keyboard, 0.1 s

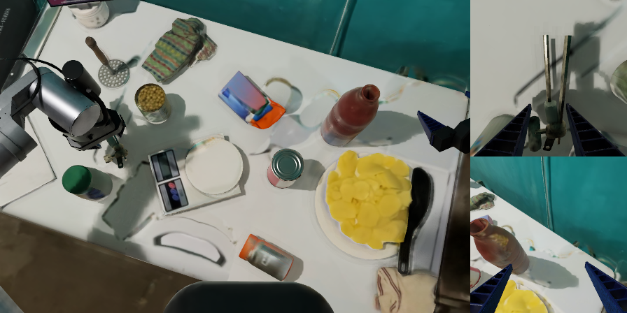R 398 658 256, -31 59 75, 92 1 38, 103. L -308 870 246, -5 100 7, 86 1 50, 52. Camera 910, 0 97 23, 100 0 0

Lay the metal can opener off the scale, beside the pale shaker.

L> a1 f3 s1 x41
